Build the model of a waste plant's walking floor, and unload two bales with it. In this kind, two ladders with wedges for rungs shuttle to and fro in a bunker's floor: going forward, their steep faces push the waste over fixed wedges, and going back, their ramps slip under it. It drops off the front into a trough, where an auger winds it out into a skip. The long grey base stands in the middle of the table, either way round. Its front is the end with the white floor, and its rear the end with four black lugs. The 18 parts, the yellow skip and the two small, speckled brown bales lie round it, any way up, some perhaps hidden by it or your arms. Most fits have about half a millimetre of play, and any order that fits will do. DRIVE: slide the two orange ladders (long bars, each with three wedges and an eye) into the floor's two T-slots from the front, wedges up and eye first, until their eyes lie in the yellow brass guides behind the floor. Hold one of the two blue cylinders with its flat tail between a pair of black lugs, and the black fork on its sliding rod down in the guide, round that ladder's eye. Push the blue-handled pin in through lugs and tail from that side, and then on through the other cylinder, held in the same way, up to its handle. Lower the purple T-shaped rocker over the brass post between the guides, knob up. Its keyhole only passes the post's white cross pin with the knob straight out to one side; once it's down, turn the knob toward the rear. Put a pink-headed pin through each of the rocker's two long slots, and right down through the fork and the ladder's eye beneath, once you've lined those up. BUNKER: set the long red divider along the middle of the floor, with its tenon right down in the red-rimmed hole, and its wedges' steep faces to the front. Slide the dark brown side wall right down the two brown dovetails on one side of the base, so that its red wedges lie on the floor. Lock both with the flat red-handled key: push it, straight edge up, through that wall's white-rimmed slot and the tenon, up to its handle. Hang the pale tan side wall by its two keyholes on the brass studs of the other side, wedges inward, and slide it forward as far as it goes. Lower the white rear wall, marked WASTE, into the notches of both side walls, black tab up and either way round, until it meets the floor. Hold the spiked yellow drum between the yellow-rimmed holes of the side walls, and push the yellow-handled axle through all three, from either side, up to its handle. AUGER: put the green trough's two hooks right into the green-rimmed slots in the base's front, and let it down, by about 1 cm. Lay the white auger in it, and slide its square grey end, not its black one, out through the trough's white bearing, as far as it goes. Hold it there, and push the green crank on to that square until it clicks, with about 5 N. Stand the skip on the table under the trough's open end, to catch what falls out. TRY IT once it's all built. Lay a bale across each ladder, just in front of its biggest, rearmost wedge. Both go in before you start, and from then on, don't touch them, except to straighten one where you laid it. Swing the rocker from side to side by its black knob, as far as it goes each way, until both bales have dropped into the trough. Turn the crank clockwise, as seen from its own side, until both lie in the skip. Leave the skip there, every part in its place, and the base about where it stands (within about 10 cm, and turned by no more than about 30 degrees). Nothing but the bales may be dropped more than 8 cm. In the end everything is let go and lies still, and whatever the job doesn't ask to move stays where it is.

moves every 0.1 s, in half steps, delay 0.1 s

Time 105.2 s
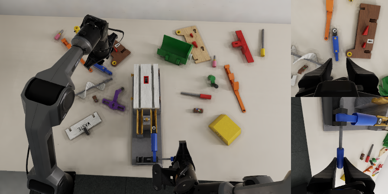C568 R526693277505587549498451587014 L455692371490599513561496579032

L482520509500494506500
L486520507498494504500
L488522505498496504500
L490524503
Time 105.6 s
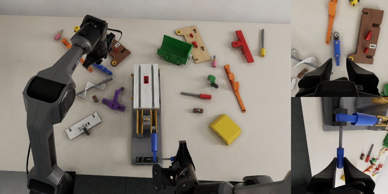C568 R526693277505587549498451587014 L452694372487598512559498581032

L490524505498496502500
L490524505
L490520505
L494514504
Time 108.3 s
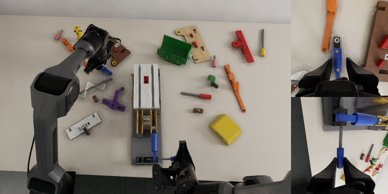C568 R526693277505587549498451587014 L449708374485598510558501582032

L498512496
L498508494
L498506494
L498506494
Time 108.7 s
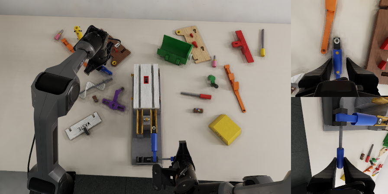C568 R526693277505587549498451587014 L448710374484598510558501582032

L500504494
L500504496
hold
L500500498500500500476
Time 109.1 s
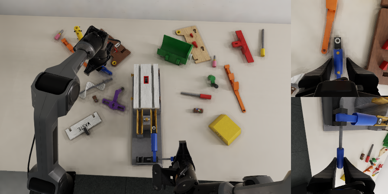C568 R526693277505587549498451587014 L448710374484598510557501582032

L500500498500500500476
L500500500500500500487
L500500500500500500489
L500500500500500500489
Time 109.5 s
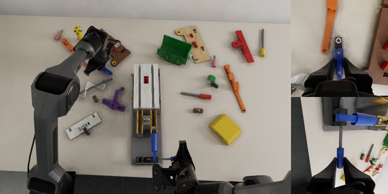C568 R526693277505587549498451587014 L448710374484598509557502582019

L500500500500500500489
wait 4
L500484500
L500468498
L500454498
L504440500
L524426497506506498490
L544418490508512498490
L573412470510520497490
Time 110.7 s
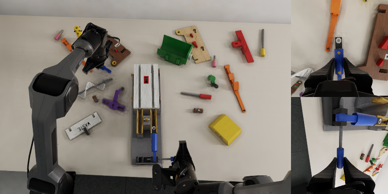C568 R526693277505587549498451587014 L449704373484598509557502582019

L594412451508526498490
L591424441506526498490
L579436442506524498490
L567444442504522498490
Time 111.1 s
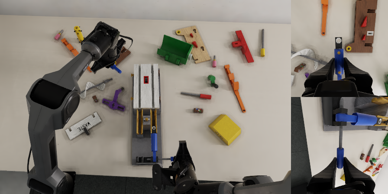C568 R526693277505587549498451587014 L462693367487598516567497574019

L544458460504514498490
L542460458504514498490
L545460450504516498490
L555456441504520498490
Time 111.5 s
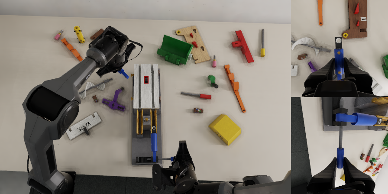C568 R526693277505587549498451587014 L470687359489598518574496567019

L544462456504516498490
L539464452504516498490
L541466444504516498490
L547462433506520498490
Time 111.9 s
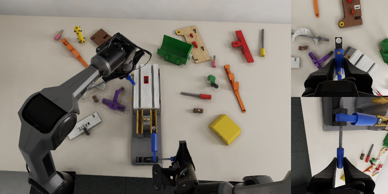C568 R526693277505587549498451587014 L477683351492598520580494560019

L537468450504514498490
L533470446504516498490
L533470438506518496490
L536470426506520496490
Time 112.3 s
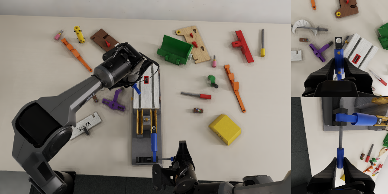C568 R526693277505587549498451587014 L483680342494597522585494552019

L533472448506516496490
L531476446506516494490
L529476436506520494490
L530476422506524494490
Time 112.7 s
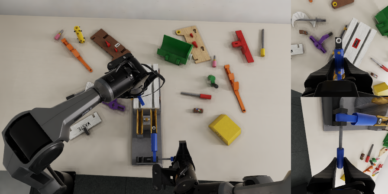C568 R526693277505587549498451587014 L488678331497597523590492543019

L527478444506518496490
L523482443506518494490
L519486435506520494490
L520488419506524494490
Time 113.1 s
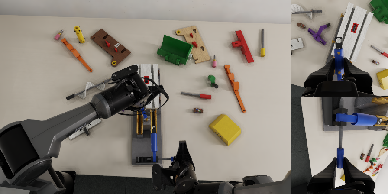C568 R526693277505587549498451587014 L491676320501597525594491533019

L517486441506518494490
L513492439506518494490
L510496433506522492490
L510500417504526492490
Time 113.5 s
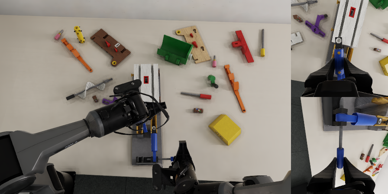C568 R526693277505587549498451587014 L493676309505596526597489522019

L509498439504520494490
L505504448504518494490
L504508454504516494490
L502512454504516494490
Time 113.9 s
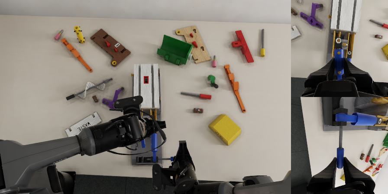C568 R526693277505587549498451587014 L493678298510596526599487510019

L504510460502514492490
L505504472502510494490
L507504484502506494490
L508506492502504494490
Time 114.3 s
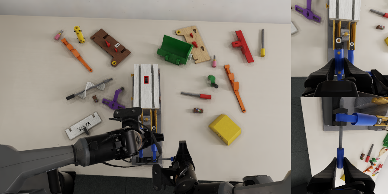C568 R526693277505587549498451587014 L492681292512596526599486504019

L506508496502504494490
L506508496
L508508496
L508508496
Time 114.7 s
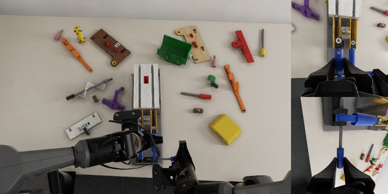C568 R526693277505587549498451587014 L492684292514596526599485503019

L508508496
L506506496
L506502498
L506500498
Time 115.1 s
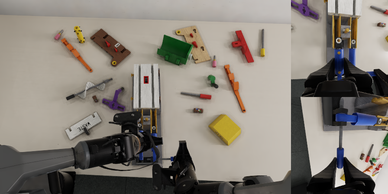C568 R526693277505587549498451587014 L492685291515595526599484502019

L506498498
L506498498
L506500498
L504500500
L504498500
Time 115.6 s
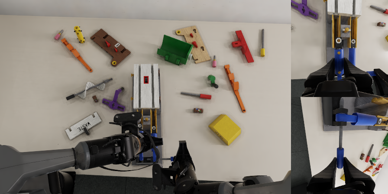C568 R526693277505587549498451587014 L492685291515595526599484502019

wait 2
L500504500500502502490
L496508498502504504490
L496512496502506504490
L496508498
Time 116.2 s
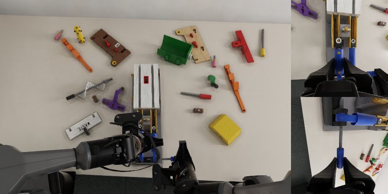C568 R526693277505587549498451587014 L493686291515595526599484501019

L496508498
L496504498
L496504498
L494504498
L494504498
L496502500
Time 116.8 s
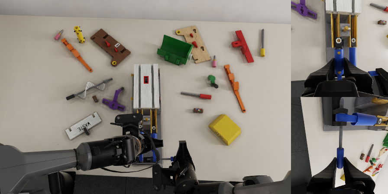C568 R526693277505587549498451587014 L492687291515595527599485499019

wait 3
L500504500
L498508500
L498510500
L498510500
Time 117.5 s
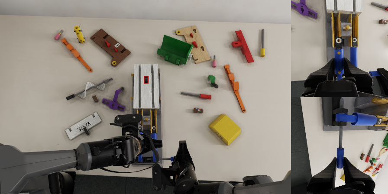C568 R526693277505587549498451587014 L492687290515595527599485499019

L498508500
L496506500
L494506500
L494508502
L492508500500498504490
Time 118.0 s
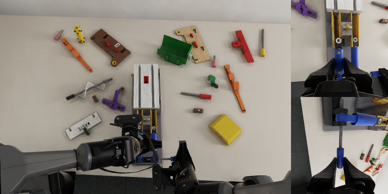C568 R526693277505587549498451587014 L492688290515595527599485498019

L490510501
L492510500499498510490
L494512502499496516490
L494512502499496520490
L496512502499496522490
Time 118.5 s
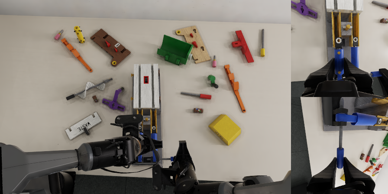C568 R526693277505587549498451587014 L492688290512596527599488498019

L496514502499496522490
L496514502499496522490
L496514502499498518490
L496514502501498512490
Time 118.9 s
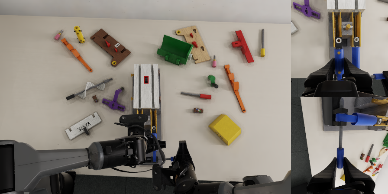C568 R526693277505587549498451587014 L492688290503596526600497499019

L496514502500498508490
L496514502
L496514502
L496514502
L496514502
L496514502
L496514502
L496514502
L496514502
L496514502
L496514502
L496512502500498498490
L496510502500498492490
L494510502499498486490
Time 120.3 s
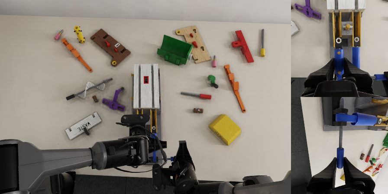C568 R526693277505587549498451587014 L492688290502596527600499499020

L496508502499498484490
L496506502499498484490
L496504502499498484490
L494506502497496488490
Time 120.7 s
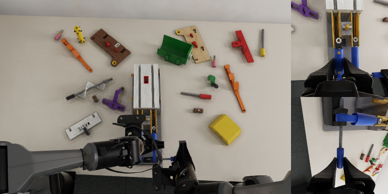C568 R526693277505587549498451587014 L492688290510596527599490498020

L490506503498496494490
L490506503
L488506503
L486506503
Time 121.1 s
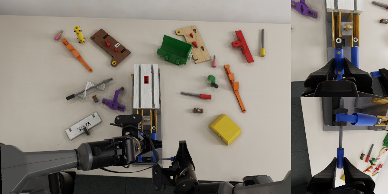C568 R526693277505587549498451587014 L492688290514595527599485499020

L484506503
L484506503
L486506503
L486506501
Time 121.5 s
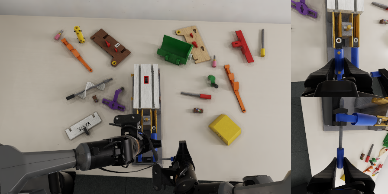C568 R526693277505587549498451587014 L492688291515595527599484499020

L486506501
L490504501
L494500500
L494500500
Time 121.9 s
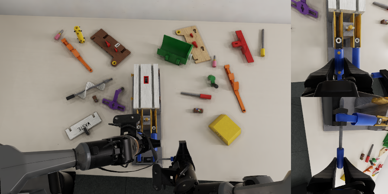C568 R526693277505587549498451587014 L491689291515595526599484500019

L494500500
L494500500
L494500500
L494500498
L496500500
L496500500
L496500498
L496500498
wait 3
L500502500500502504490
L502502500500500508490
L504502500501500510490
L508504502501500512490
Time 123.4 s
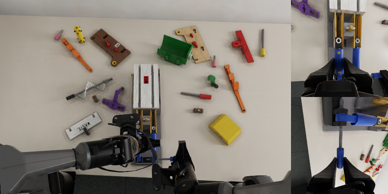C568 R525693277505587549498451587014 L490689291513596526599486501019

L510506501501500512490
L510506501501500510490
L510506501501498512490
L510508501501498512490
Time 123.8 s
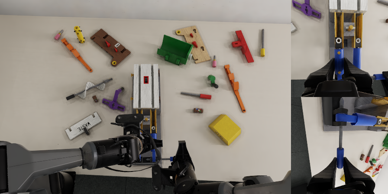C568 R525693277505587549498451587014 L491689291507596526600493500019

L510510501501498514490
L510510501501498512490
L510508501500498508490
L510506503
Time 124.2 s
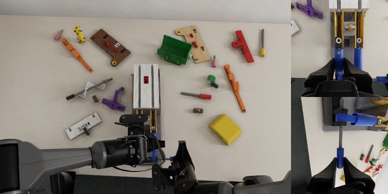C568 R525693277505587549498451587014 L491689291500596526600500500019

L510506503
L510506501
L510504501
L510504501
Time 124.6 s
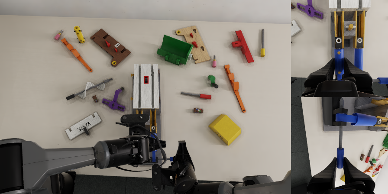C568 R525693277505587549498451587014 L491690291498596526600502500019

L510500501
L510498501
L508498502
L508498502
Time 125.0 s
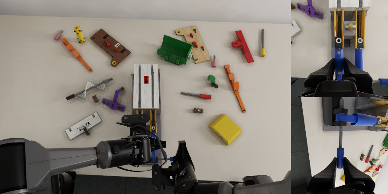C568 R525693277505587549498451587014 L491690291496596526600504500019

L508498502
L508498502
L506498502
L506498500
L506498500
L506498500
L504498500
L502502500496500500490
L502506500494500500490
L504508500492500502490
L504510500490500501490
L504514500490500501490
L504516500490500499490
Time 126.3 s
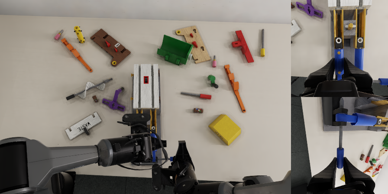C568 R525693277505587549498451587014 L491690291496597524600505500019

L504518502490500499490
L504518504492500498490
L504518502
L504518502
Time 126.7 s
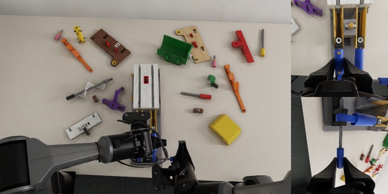C568 R525693277505587549498451587014 L491691291495598520600505499020

L502508502
L502506502
L502506502
L502504502
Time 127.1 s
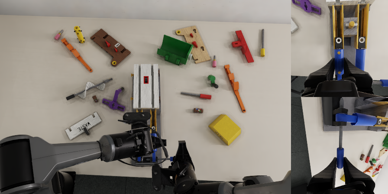C568 R525693277505587549498451587014 L491692291495598519600505499020

hold
hold
hold
hold
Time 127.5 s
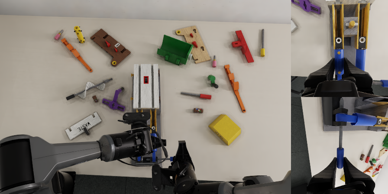C568 R525693277505587549498451587014 L491693291496598518600505499020

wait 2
R492500500504500504507
R484502501510500505500
R482502501512502507500
R478502503514500507500
R474502503514498505500
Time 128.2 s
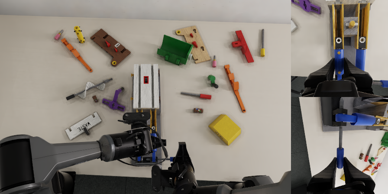C568 R525693277505585552499447585014 L491693291496598518600505499020

R474502503514498505500
R476500503514498503500
R480500503514498501500
R480500503516500501500
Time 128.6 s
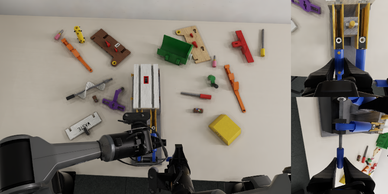C568 R522693278503581558500442581014 L491693291496598518600505499020

R480500503516500501500
R486500503512500501500
R492500502506498500500
R492500502
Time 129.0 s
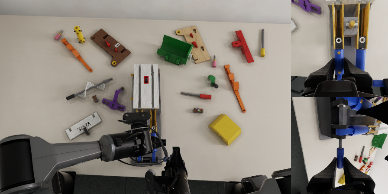C568 R520693278503577564500436577014 L491693291496598518600505499020

R492500502
R492500502
R492500502
R492500502
R492500502
R494500500
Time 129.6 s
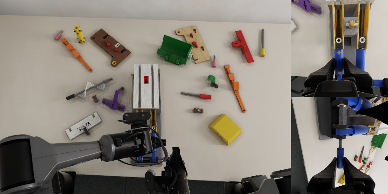C568 R520693278504577564500436577014 L491693291496598518600505499020

R494500500
R494500500
R494500500
R494500500
R494500500
R494500500
R494500500
R494500500
R494500500
R496500500 L502500500500500500514
R496500500 L502500500500500500512
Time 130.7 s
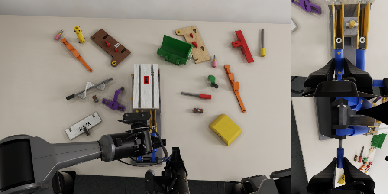C568 R520694278504576564500436577014 L491693291496598518600504500021

R494500500 L502498500500500500508
L492498492498506506500
R498500498502502500500 L492498492498508506500
R494500498506504500500 L492498492500506506500
R490500499508504500500 L494498494500504506500
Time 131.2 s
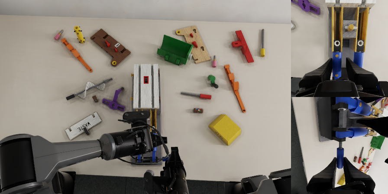C568 R518694278502576565499435576014 L492693292498598519600502503030

R492498500508504500500 L494498496
R496498500506504498500 L494498496
R498498500506504498500 L496500496
R500498500506506498500 L496500498
